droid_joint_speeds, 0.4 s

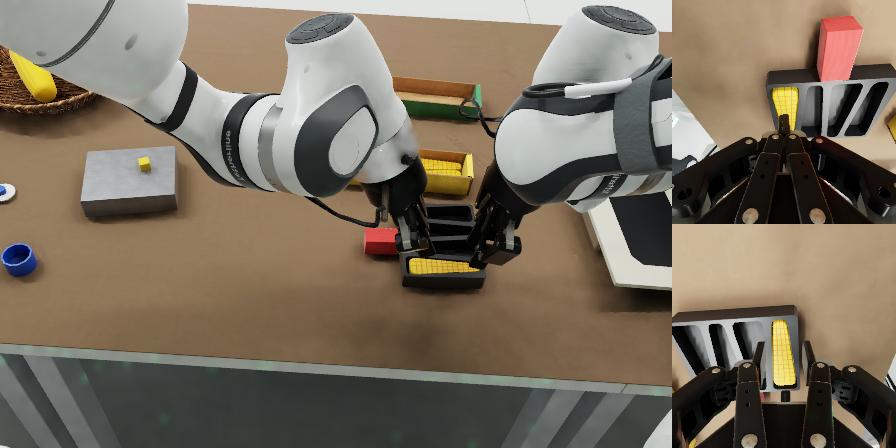R joints 32 -29 -9 -166 9 140 111, 304 -213 65, 1 17 -99, -100 4 0, 36. L joints -35 11 -27 -129 -31 157 -118, 305 -146 62, -3 -42 -91, 100 -5 -1, 0. Camera -246 -17 721, 66 -1 -75, 3 -100 4

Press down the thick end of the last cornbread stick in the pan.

[0.00, 0.00, 0.00, 0.00, 0.00, 0.00, 0.00, 0.59, 0.00, 0.00, 0.00, 0.00, 0.00, 0.00, 0.00, 1.00]
